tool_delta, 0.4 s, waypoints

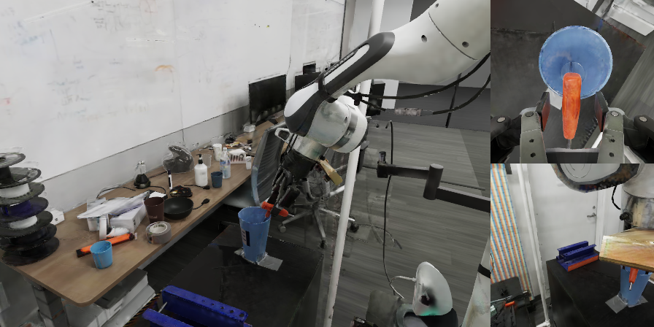R 75 422 736, -43 90 -3, -9 -1 100, 50. Camera 581, 0 37 93, 100 0 0

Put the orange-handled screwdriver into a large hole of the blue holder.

R498498503500500499499
